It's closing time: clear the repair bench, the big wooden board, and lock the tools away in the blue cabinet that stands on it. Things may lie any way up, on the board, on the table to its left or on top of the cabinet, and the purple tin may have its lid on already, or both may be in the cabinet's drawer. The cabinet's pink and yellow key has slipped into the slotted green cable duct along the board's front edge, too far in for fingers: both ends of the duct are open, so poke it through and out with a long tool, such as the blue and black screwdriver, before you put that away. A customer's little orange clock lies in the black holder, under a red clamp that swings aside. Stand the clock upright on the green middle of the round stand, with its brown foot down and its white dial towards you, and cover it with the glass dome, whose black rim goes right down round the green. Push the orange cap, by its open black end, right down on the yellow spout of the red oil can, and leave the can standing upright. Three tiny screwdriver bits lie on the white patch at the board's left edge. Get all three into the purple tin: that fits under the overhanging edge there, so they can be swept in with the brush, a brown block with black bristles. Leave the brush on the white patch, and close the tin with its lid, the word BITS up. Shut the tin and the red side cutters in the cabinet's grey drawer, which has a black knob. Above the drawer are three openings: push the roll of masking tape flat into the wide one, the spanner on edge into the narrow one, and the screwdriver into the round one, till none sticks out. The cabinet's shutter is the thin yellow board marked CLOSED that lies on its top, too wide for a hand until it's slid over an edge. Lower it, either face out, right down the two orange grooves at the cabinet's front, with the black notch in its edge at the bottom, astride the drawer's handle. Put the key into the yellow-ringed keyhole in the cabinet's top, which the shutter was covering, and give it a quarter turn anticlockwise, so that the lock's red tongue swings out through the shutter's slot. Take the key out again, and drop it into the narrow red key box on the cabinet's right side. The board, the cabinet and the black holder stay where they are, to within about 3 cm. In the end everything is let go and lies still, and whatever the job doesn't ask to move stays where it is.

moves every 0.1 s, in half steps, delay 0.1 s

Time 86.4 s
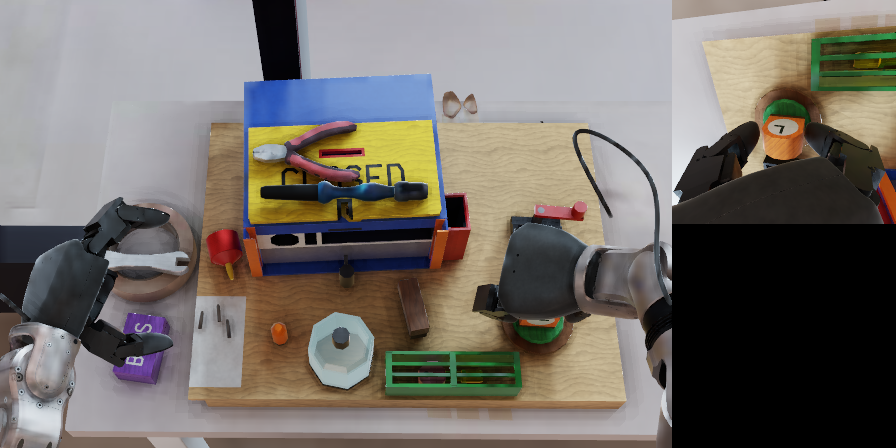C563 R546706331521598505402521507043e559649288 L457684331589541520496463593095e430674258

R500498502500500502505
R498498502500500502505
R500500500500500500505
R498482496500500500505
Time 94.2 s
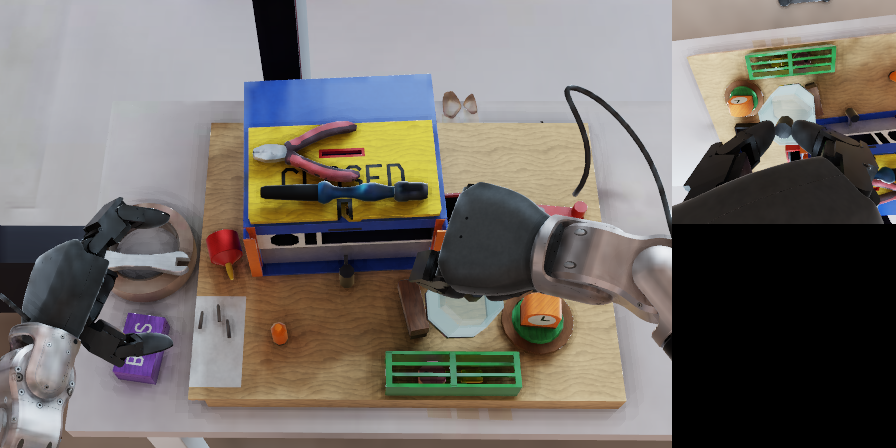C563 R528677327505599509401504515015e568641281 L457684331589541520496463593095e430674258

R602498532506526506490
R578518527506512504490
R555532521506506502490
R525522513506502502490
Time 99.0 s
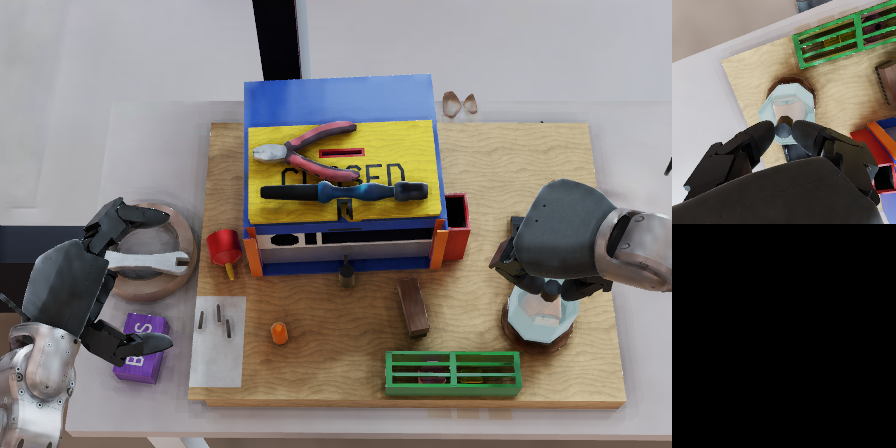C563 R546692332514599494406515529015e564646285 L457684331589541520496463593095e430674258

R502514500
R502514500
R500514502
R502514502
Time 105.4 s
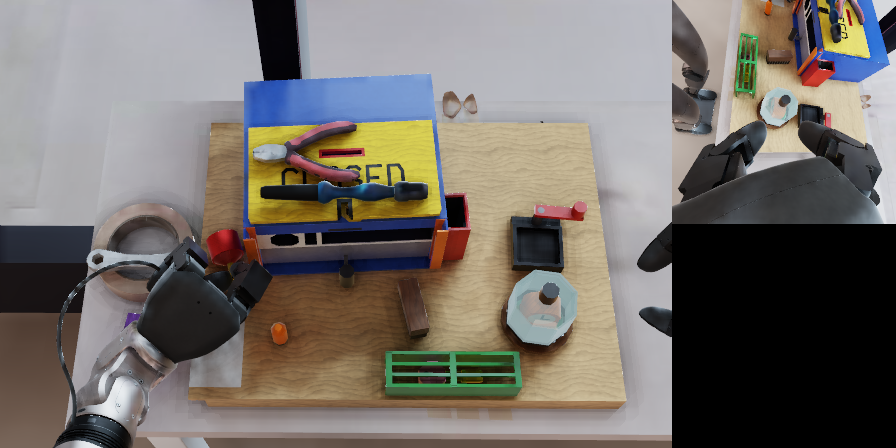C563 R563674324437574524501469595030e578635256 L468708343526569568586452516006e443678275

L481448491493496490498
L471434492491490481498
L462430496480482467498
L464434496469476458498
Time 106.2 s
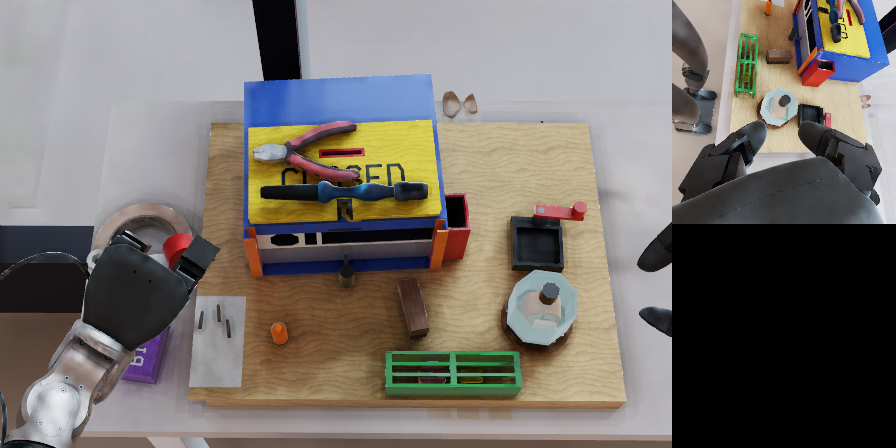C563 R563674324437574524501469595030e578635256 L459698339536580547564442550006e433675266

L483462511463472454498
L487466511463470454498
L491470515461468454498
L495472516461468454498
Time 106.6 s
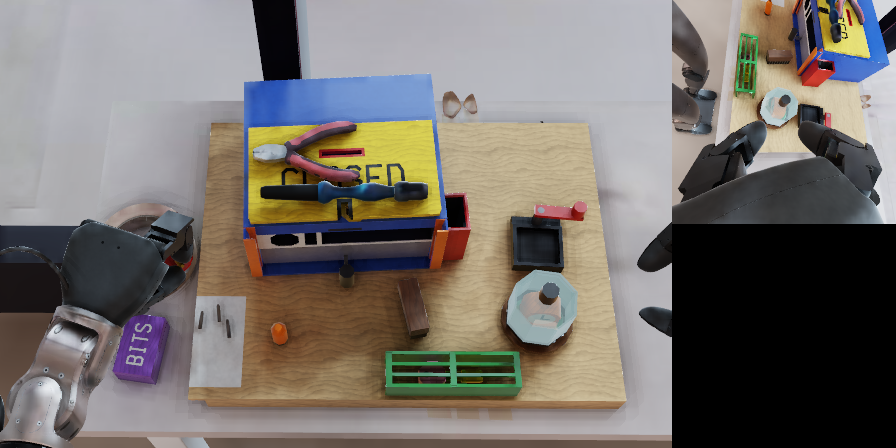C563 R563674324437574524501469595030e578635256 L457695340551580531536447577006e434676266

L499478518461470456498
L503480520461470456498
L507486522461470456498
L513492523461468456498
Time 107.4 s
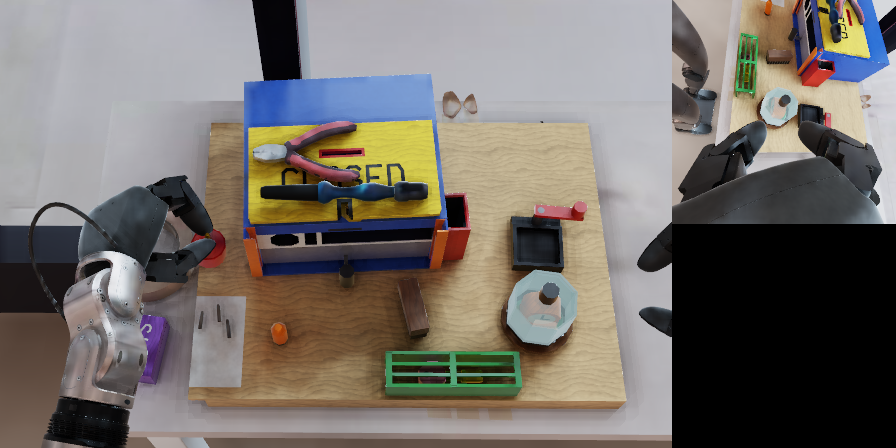C563 R563674324437574524501469595030e578635256 L464697347579559517488488599006e444679275

L505528510492492492498
L500506508
L500488508
L500484508506500500498
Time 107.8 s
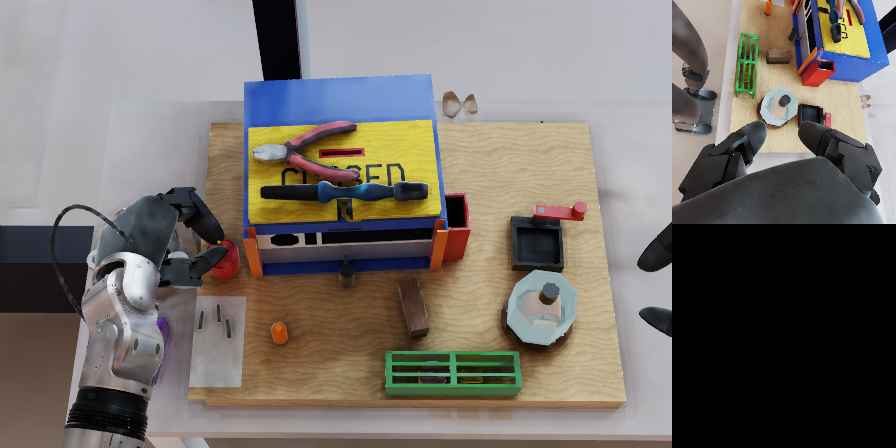C563 R563674324437574524501469595030e578635256 L465702347580557516484495599006e447679277

L500484508506500500498
L500484508506500500498
L498488506
L500492504
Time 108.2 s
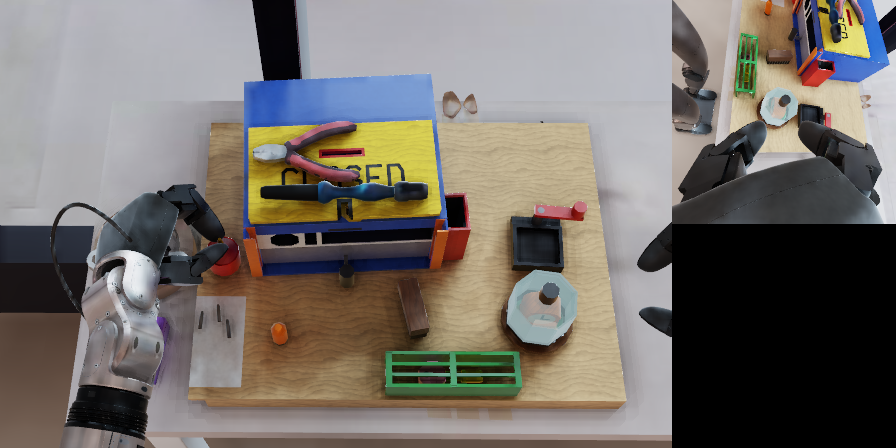C563 R563674324437574524501469595030e578635256 L465702347581557516484494599006e447679277

L500494504
L498496502
hold
hold
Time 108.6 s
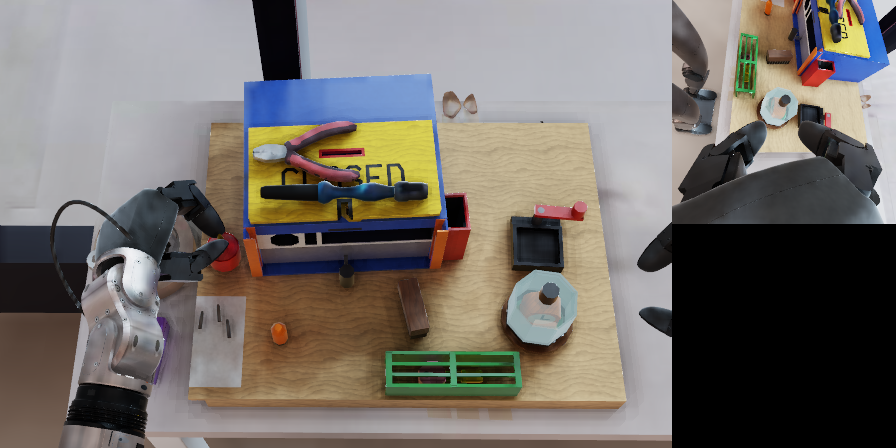C563 R563674324437574524501469595030e578635256 L465701348581557517484493598006e447679278

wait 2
L498506502
L498512502502500500498
L496512502
L500514502
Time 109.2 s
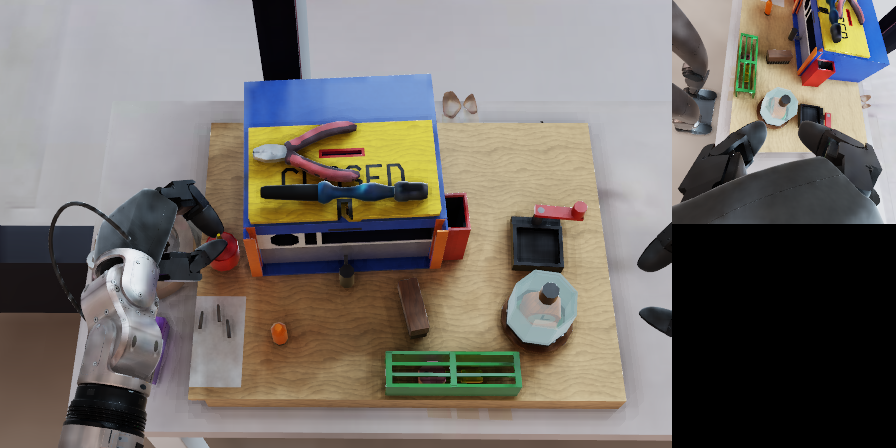C563 R563674324437574524501469595030e578635256 L465701349580557518484491598005e447679278

L500518500
L502516500
L504508500
L504504500
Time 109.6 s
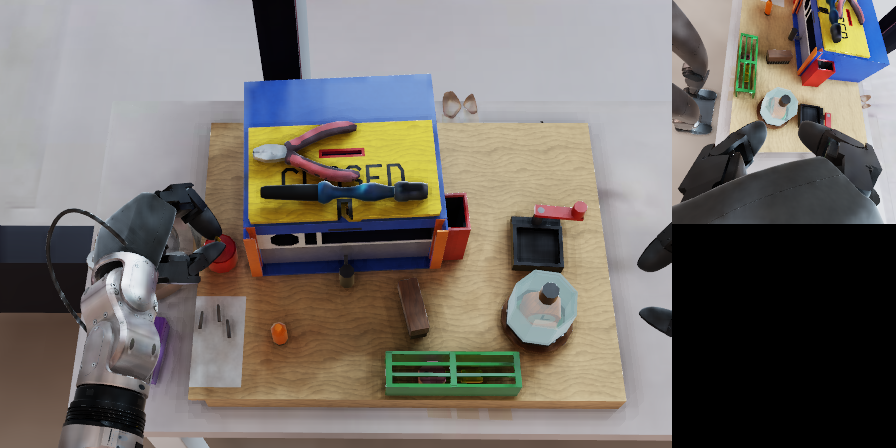C563 R563674324437574524501469595030e578635256 L464703349580557518484491598005e447679278

L504504498
L504504498
L504504500
L504504498
L502504498
L502504498
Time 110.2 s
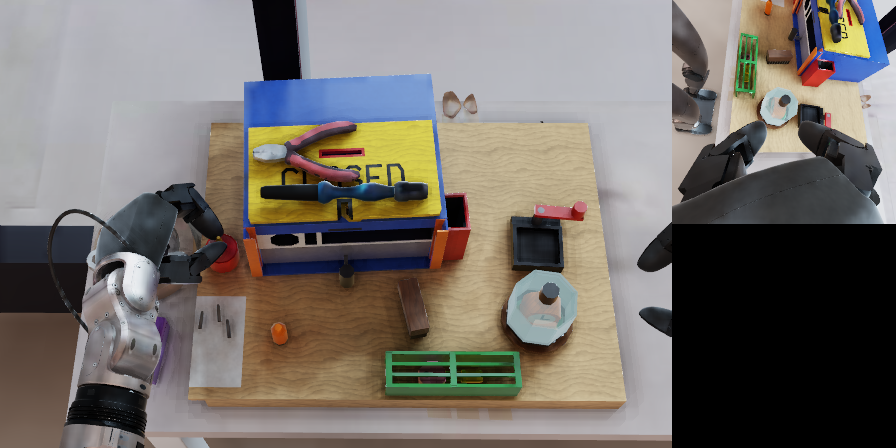C563 R563674324437574524501469595030e578635256 L465703349581556518484491598005e447679278

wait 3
L500502500500500500523
L500502500500500500523
L500502500500500500516
L500498500500500500511
L484486497500500500508
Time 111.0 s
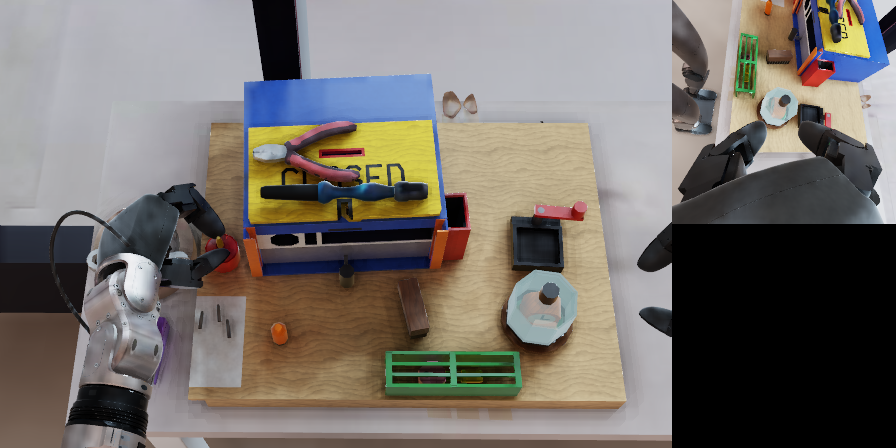C563 R563674324437574524501469595030e578635256 L465704348581556518484491598015e447679278

L470472494500500500507
L474454475502506502506
L485444457504510504506
L512446427505524512505
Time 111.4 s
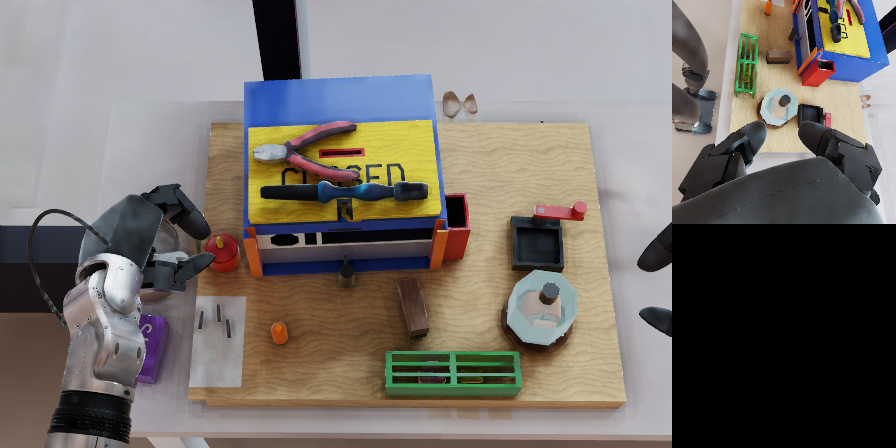C563 R563674324437574524501469595030e578635256 L461700345580557515487492599017e444678275

L533450408507534516505
L553464407507550524511
L563476414508560528511
L560500438506564532515
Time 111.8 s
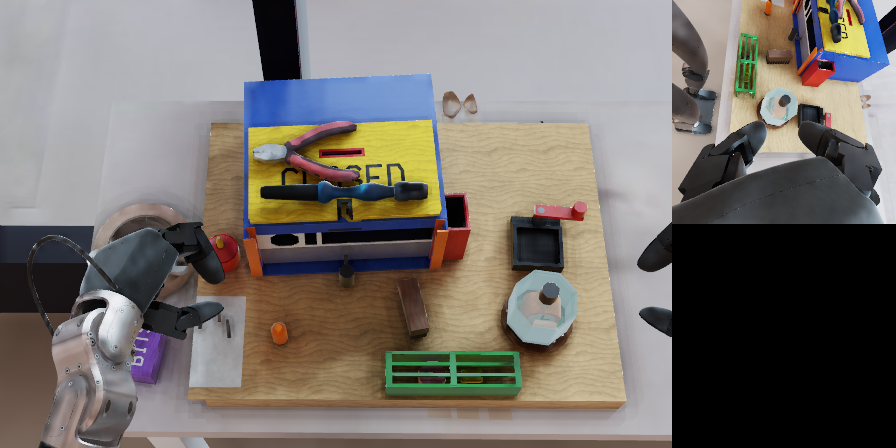C563 R563674324437574524501469595030e578635256 L467694330577564498511491599020e438679266

L557520455502566534513
L544546501500564534511
L534564536496560536509
L514554535495536524507
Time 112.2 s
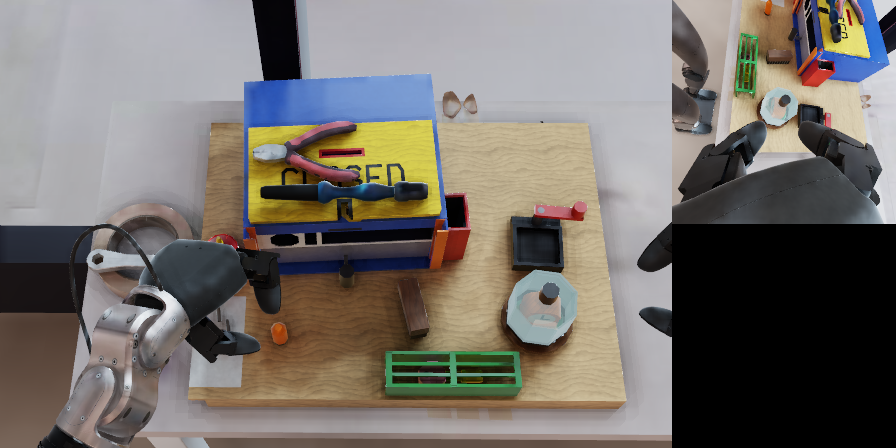C563 R563674324437574524501469595030e578635256 L478696325558577472550494586028e437676270

L499534512495516514506
L492514498498502504505
L494500502502500502505
L494498506502498502505
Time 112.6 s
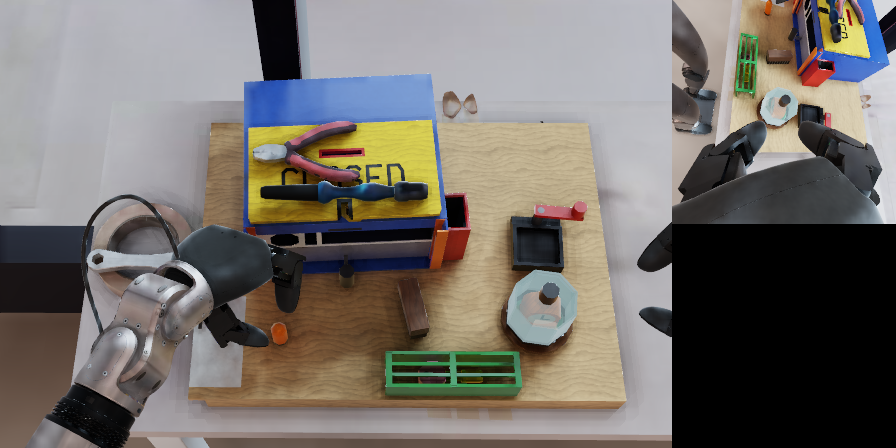C563 R563674324437574524501469595030e578635256 L480702327547580463561501579029e439674277

L494498506502498502505
L494498506502498500505
L496496504502498500505
L498496504502498500505
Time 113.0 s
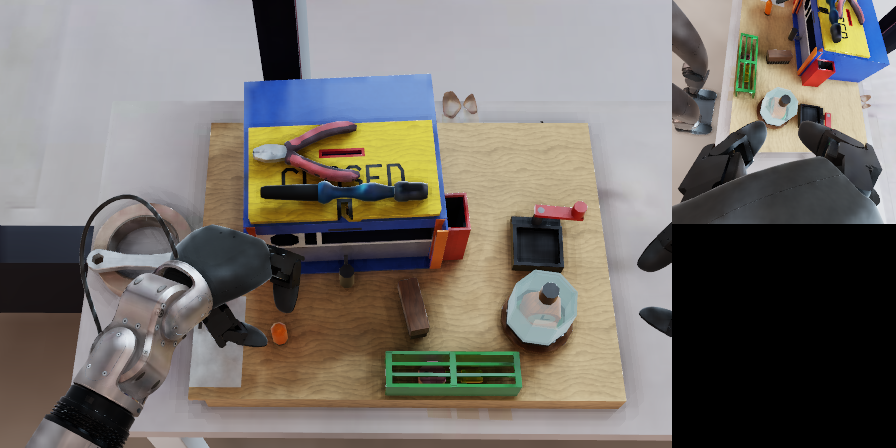C563 R563674324437574524501469595030e578635256 L480702328547580463561501579029e439674277

L498498502500500500505
L500498502500500500505
L500498500500500500505
L500500500500500500505
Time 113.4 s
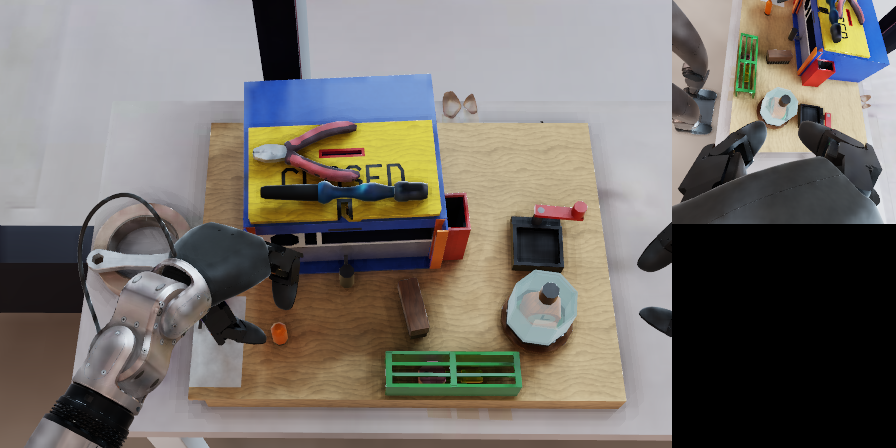C563 R563674324437574524501469595030e578635256 L479702328547581464561500580029e439674277

L500500500500500500505
L502510498500500500505
L504518496500500500505
L506522494500500500505
L506520494498502500505
L506518494498502500505
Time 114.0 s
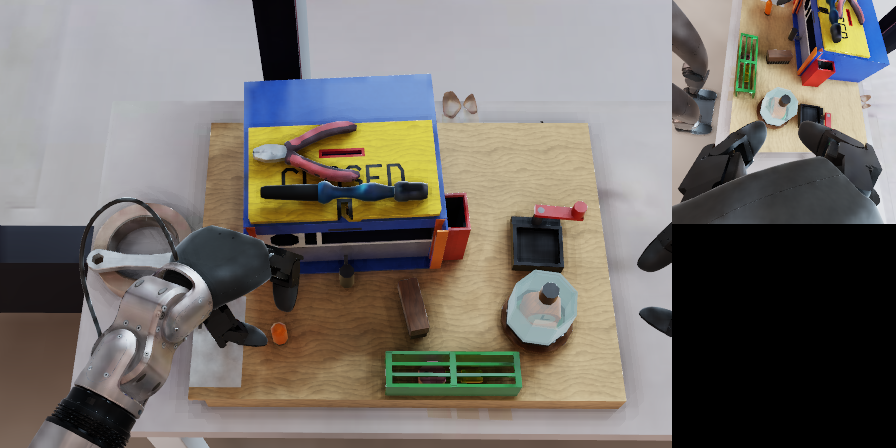C563 R563674324437574524501469595030e578635256 L480704328548581465560499580030e440675276

L506520494498502500505
L508520494500502500505
L508522492498500500505
L506516494498500500505
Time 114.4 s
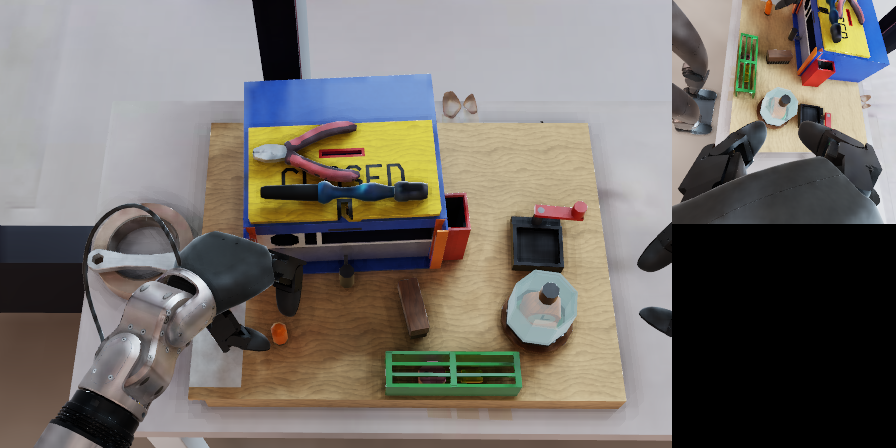C563 R563674324437574524501469595030e578635256 L480706328548580465560499580030e440675276

L504510496498500500505
L502508496500502500505
L504506496500502500469
L504506496500502500469
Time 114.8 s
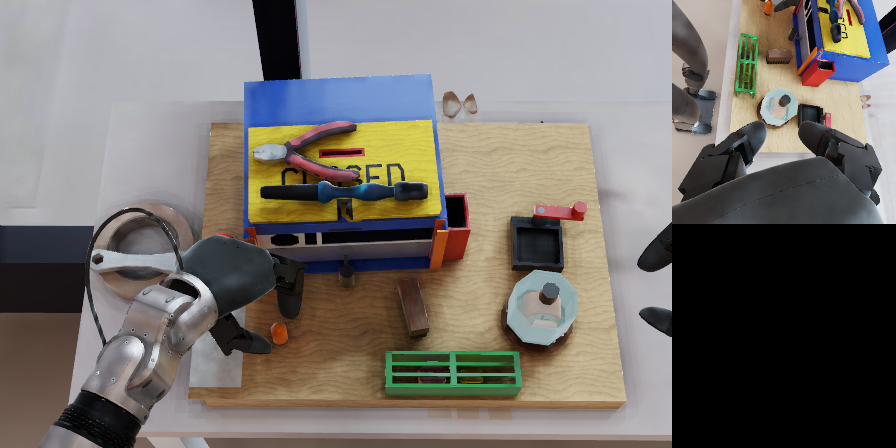C563 R563674324437574524501469595030e578635256 L480707327548580465560499580027e440676276

L502504498498500502480
L500504498498500500489
L500504498498500500489
L500504498498500500489
L500504498
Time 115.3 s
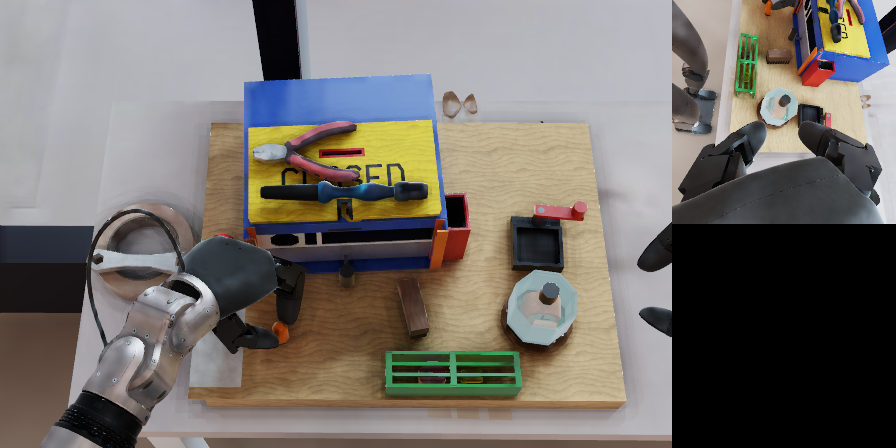C563 R563674324437574524501469595030e578635256 L481707327548580465560499580015e440676276

hold
L500504498
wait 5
L497476490500496500490
L493448482
L478422469502480498490
L466408466504468496490
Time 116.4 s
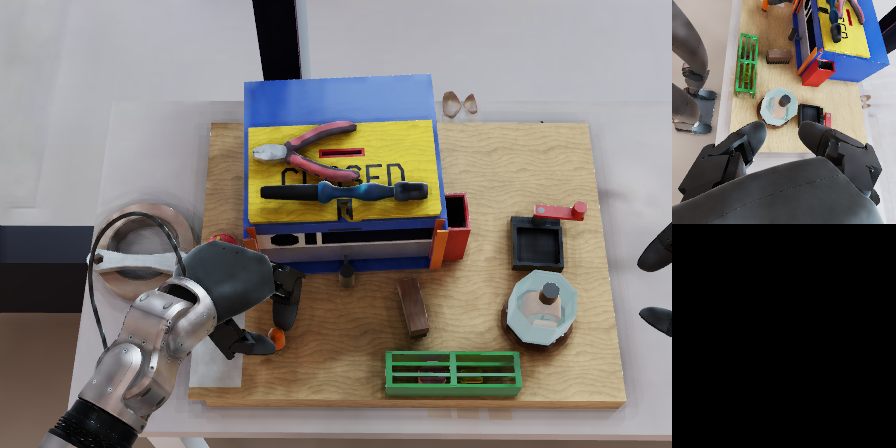C563 R563674324437574524501469595030e578635256 L479704324547581465559501581015e439676274

L456414501504456496490
L449422545504452496490
L449450583502454498490
L452470597500460500490
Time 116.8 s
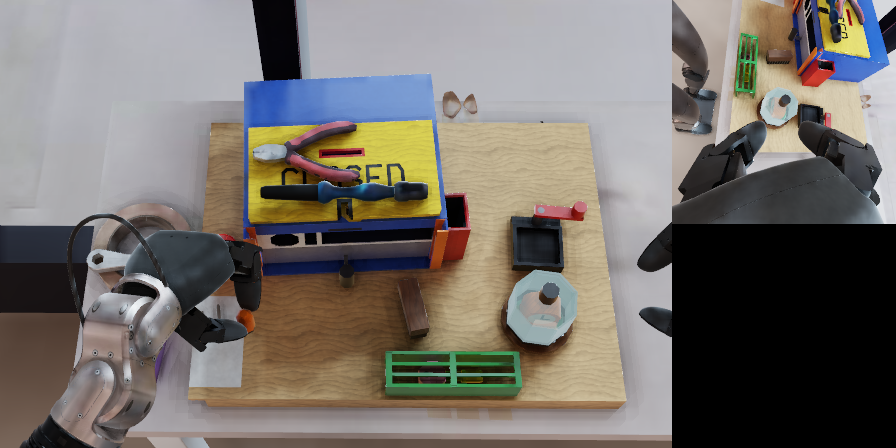C563 R563674324437574524501469595030e578635256 L473691326555580478538499592015e435674272

L458492607498468500490
L464506608498474500490
L473530578498484502490
L481544547496490502490
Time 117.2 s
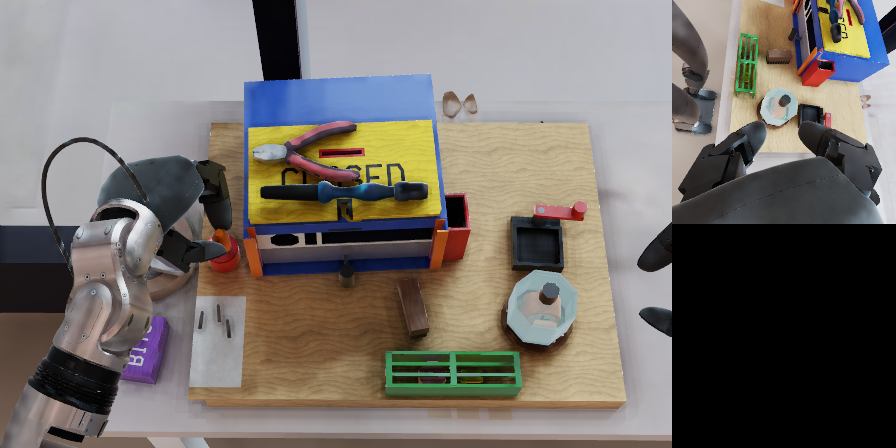C563 R563674324437574524501469595030e578635256 L467688345559580488521499598015e440669283

L489530521
L497508512
L498494506
L502490506
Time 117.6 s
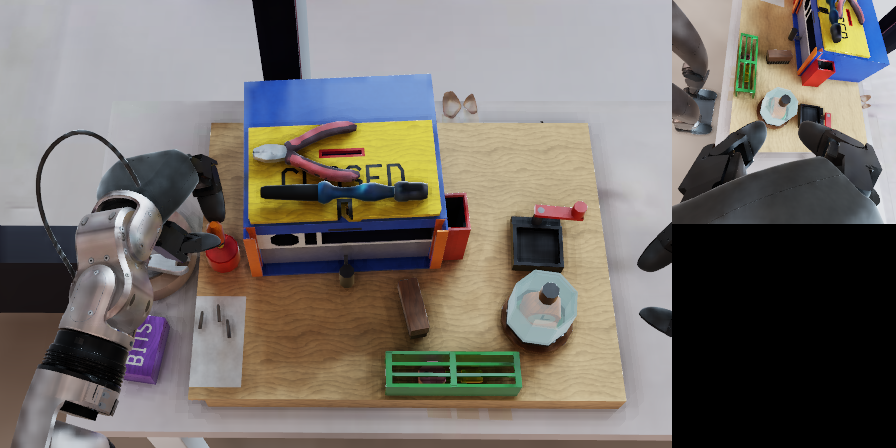C563 R563674324437574524501469595030e578635256 L465694348558580488517502599015e442668286

L502490506
L500490506
L500494504
L500496502
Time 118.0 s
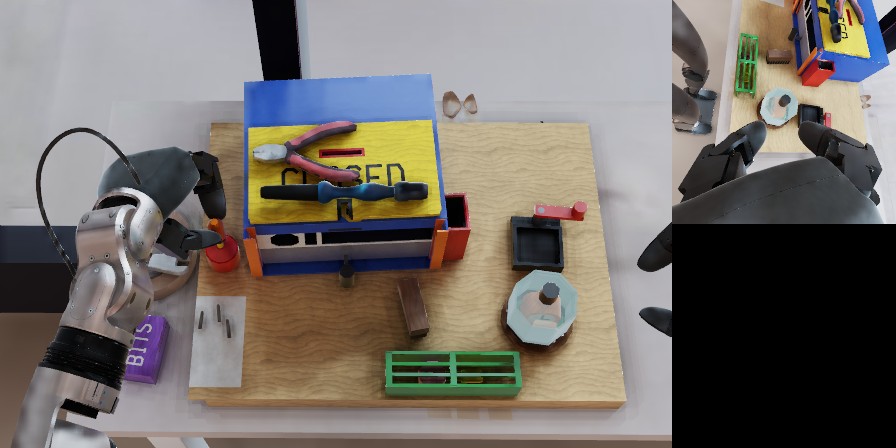C563 R563674324437574524501469595030e578635256 L465693349558581489517501598015e443668286

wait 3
L498504500502500496490
L496510500
L496512500500500494490
L498516500498500494490
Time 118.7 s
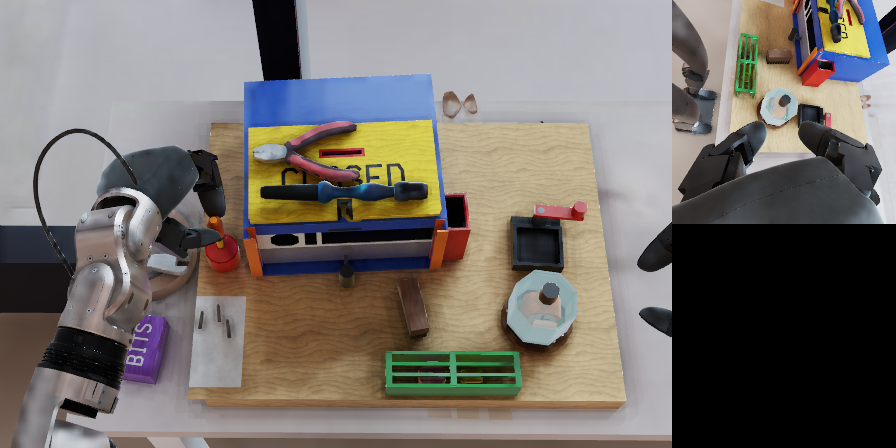C563 R563674324437574524501469595030e578635256 L464694349558581490518499598015e443668286

L500520498498500494490
L502516498
L504516498
L502520498
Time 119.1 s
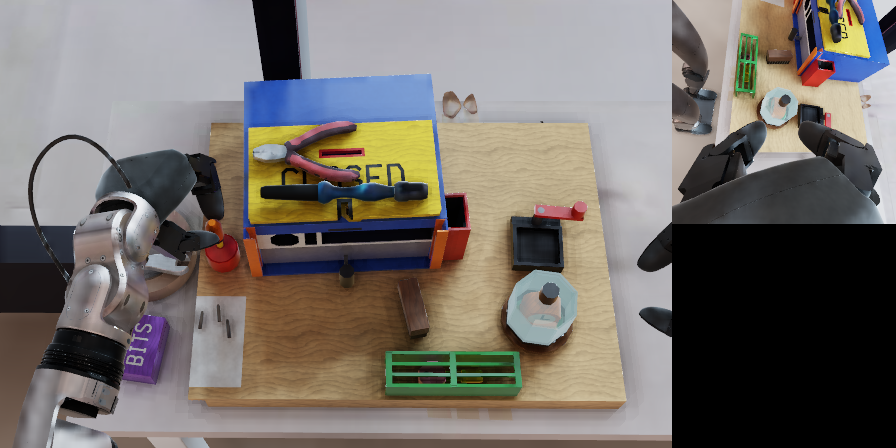C563 R563674324437574524501469595030e578635256 L464696350559580490518499598015e443669286

L502518496
L502520496
L504522496
L504520496
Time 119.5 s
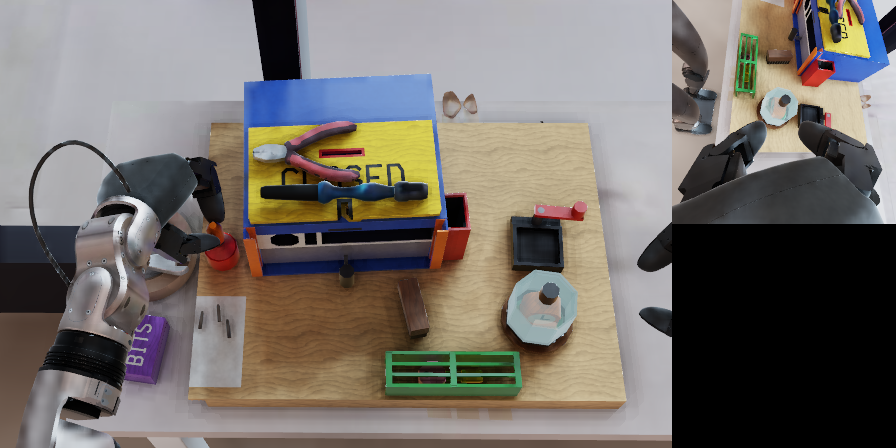C563 R563674324437574524501469595030e578635256 L464698350560580491518498598015e443669286

L502514496
L502510496
L504508496
L504506496
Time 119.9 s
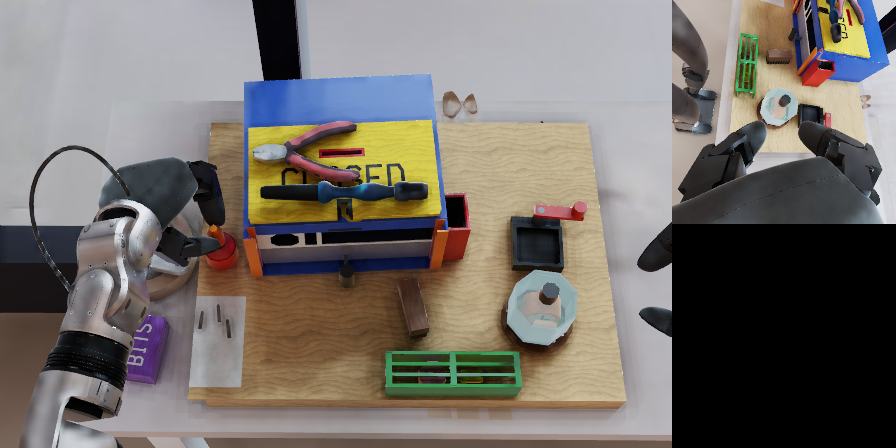C563 R563674324437574524501469595030e578635256 L464699350560580491517499598015e444669286

L504506496
L504504496
L504504496
L502504496
L502504496
L502504496
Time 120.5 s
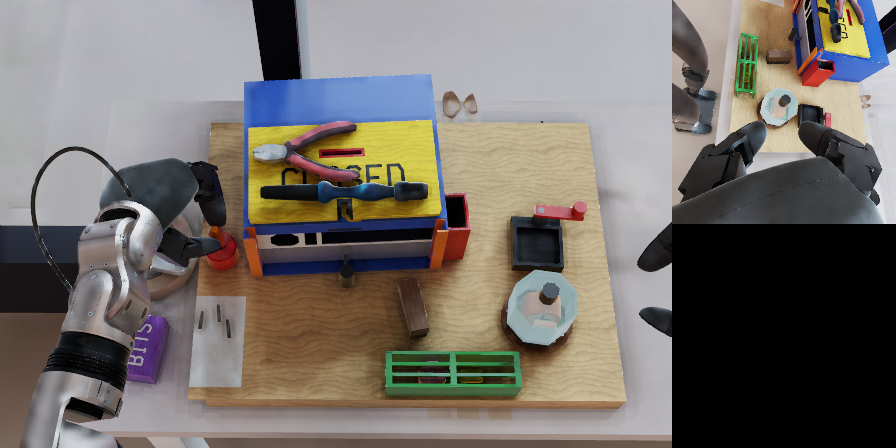C563 R563674324437574524501469595030e578635256 L464699350560579491517498598015e444670286

L500504498
L500504498
L500504498
L500502498500500500518
L500498500500500500518
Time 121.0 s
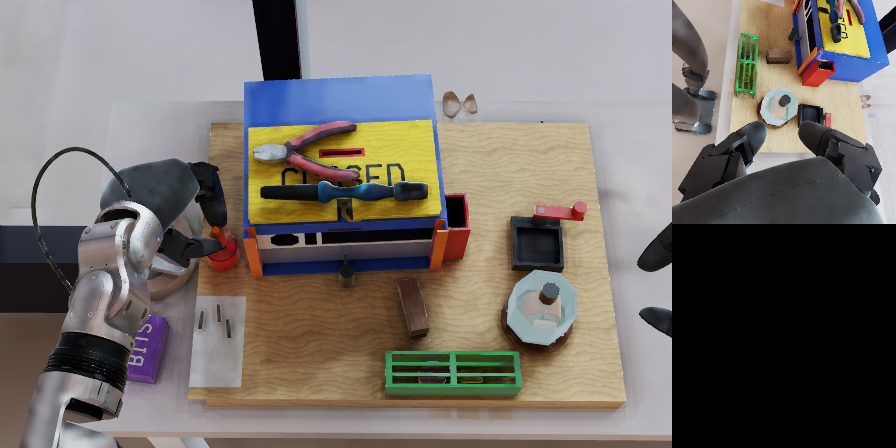C563 R563674324437574524501469595030e578635256 L464699349561579490518498598015e444670285

L500498500500500500514
L498492506504498500509
L486470509506498500507
L477450511506498500506
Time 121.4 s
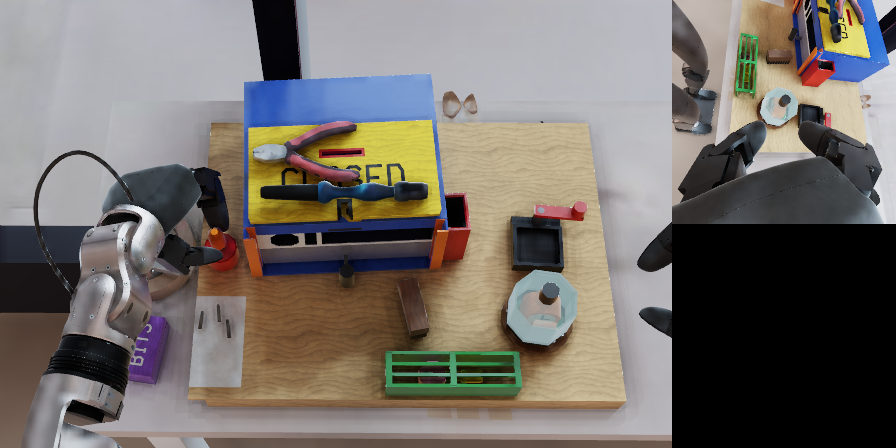C563 R563674324437574524501469595030e578635256 L464701348560579488518501598021e443670285

L452446509501496520506
L436452508498494540506
L420486505496492562508
L412514501494490572508
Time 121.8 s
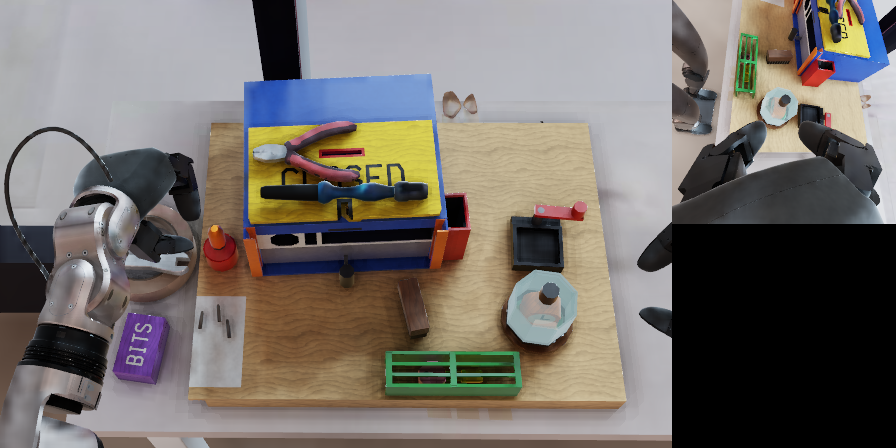C563 R563674324437574524501469595030e578635256 L455695349545588487515507599023e441666286

L408546501493490577508
L402564502493488579507
L430544504497492554506
L460512506502496528505
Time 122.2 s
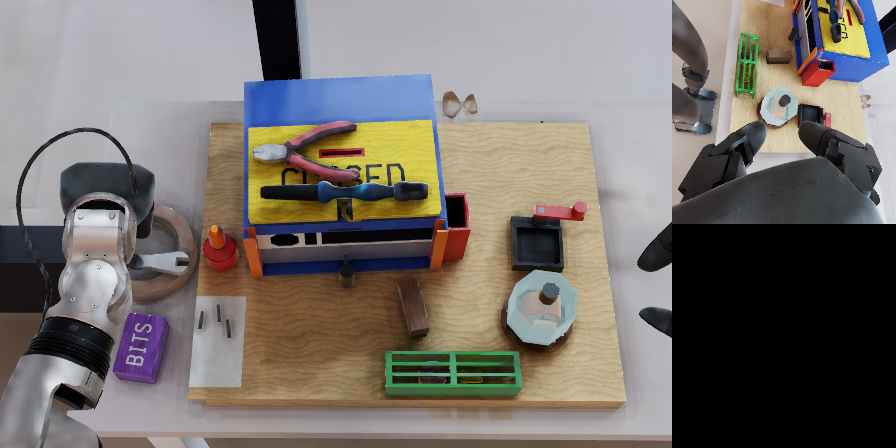C563 R563674324437574524501469595030e578635256 L443704347511598482507518598025e441665287

L485492509505498510505
L493488510504500506505
L493486510506500506505
L492486508506500504505
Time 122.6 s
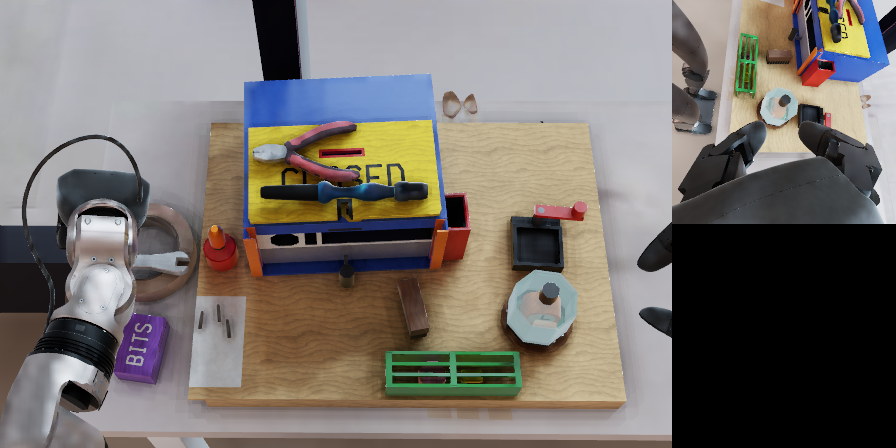C563 R563674324437574524501469595030e578635256 L440706347505598481505519598026e442665288

L496490506504500502505
L496492506504500502505
L496494504502498502505
L496498502500498500505
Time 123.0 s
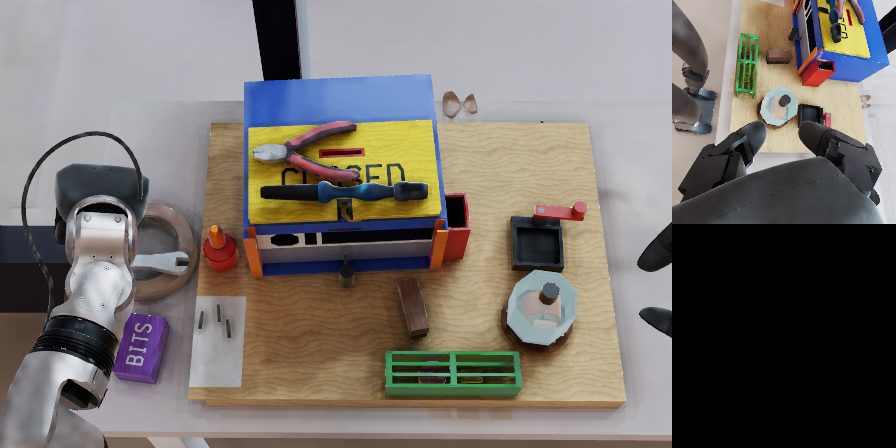C563 R563674324437574524501469595030e578635256 L440704348503598483506517598026e442664288

L498500500500498500505
L500500498500500500505
L502500498500500500505
L502502498500500500505
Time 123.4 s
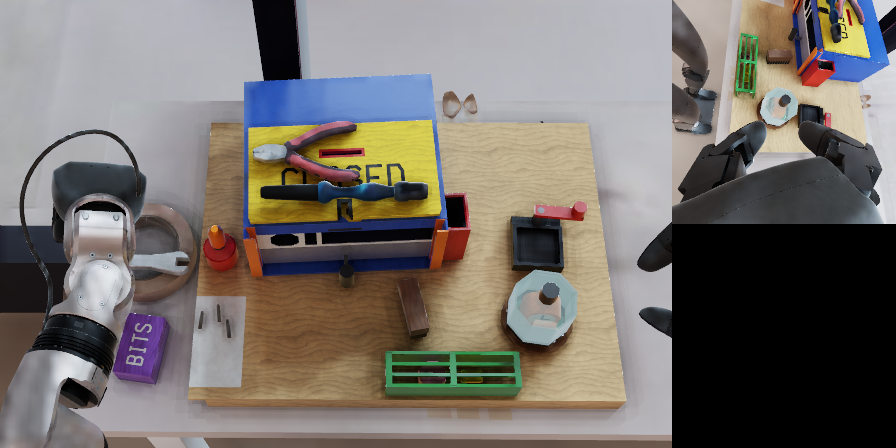C563 R563674324437574524501469595030e578635256 L440704349503599483505516599026e442664288

L498502498498500500505
L500502498498500500505
L500502498498500500505
L500500500500500500505
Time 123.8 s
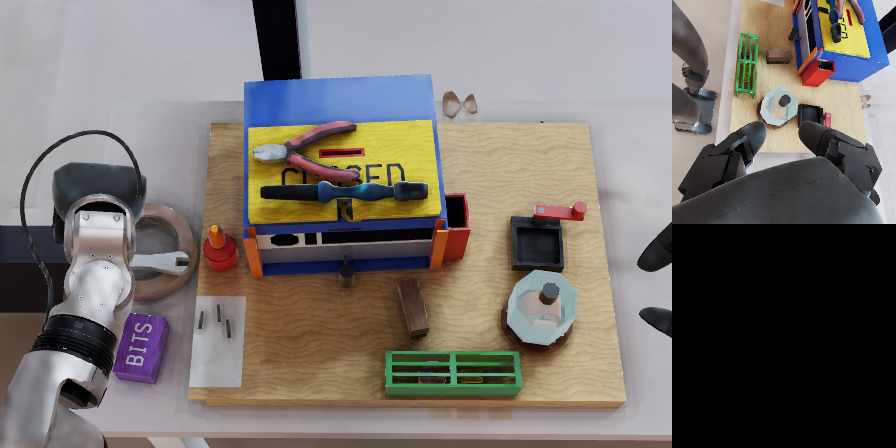C563 R563674324437574524501469595030e578635256 L440704348503598483505517598026e442664288

L500500500500500500505
L502514502500502500505
L502526504500502500505
L500530504500502500505
L502526502500502500505
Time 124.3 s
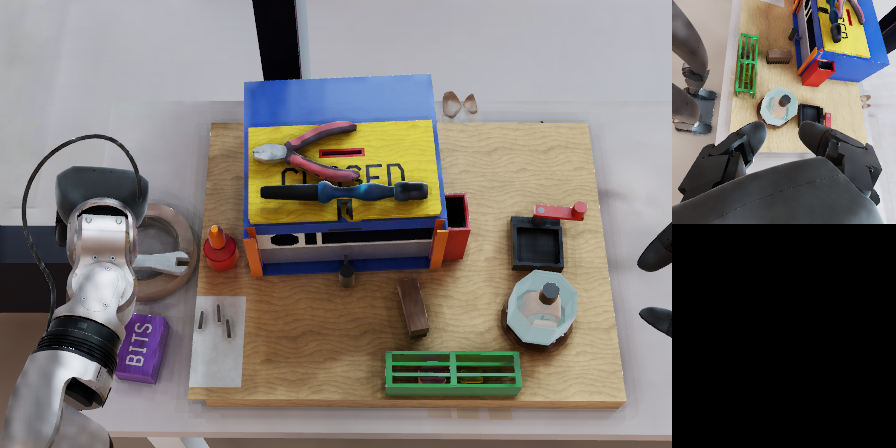C563 R563674324437574524501469595030e578635256 L440707348503598483505517598026e443665288

L502520500500502500505
L504516500
L504518500
L504520500
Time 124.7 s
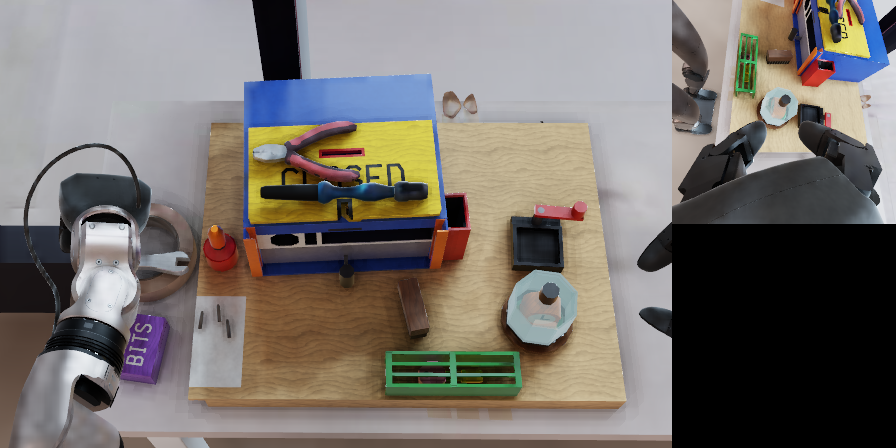C563 R563674324437574524501469595031e578635256 L440710348503599483505517598026e444666289

L504520500
L504512500
L504506500
L504500502
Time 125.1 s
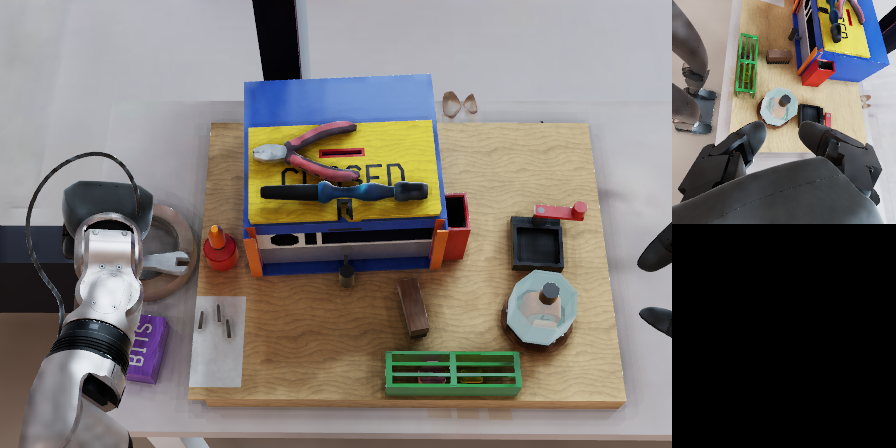C563 R563674324437574524501469595031e578635256 L439713348503598483505517598026e446666289

L504500502500502500472
L504500502500502500472
L504500500500500500483
L504500500500500498490
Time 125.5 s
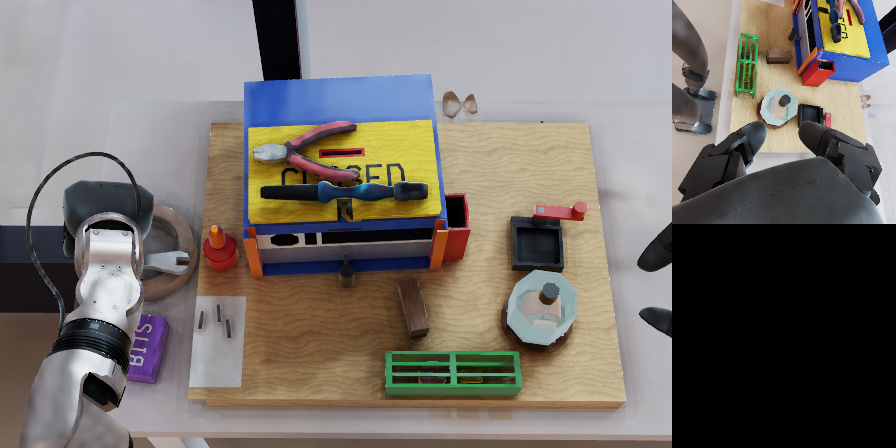C563 R563674324437574524501469595031e578635256 L440713348503598483505517598014e446666289

L504500500500500498490
L502502500500500498490
hold
hold
hold
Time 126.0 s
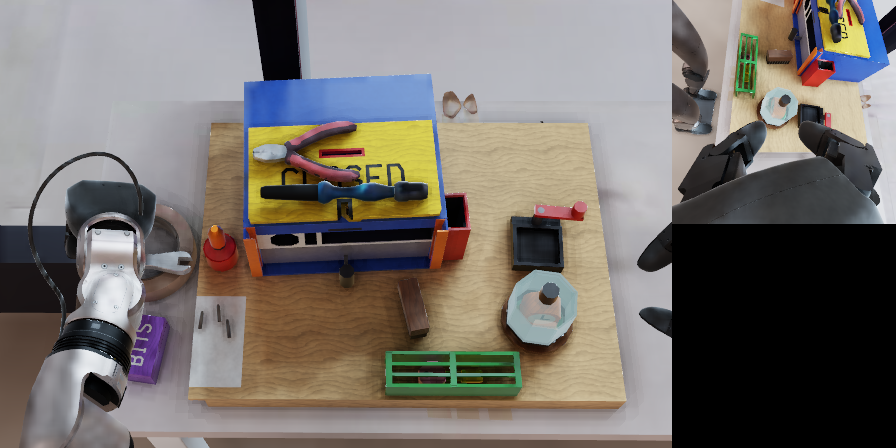C563 R563674324437574524501469595031e578635256 L440713348503598483506517598014e445666289

hold
R474494498512486497500 L506472494502504498490
R446488495524472495500 L511444485502506496490
R424484495532460494500 L544420471509522483490
R416480495534456494500 L568412458515532475490
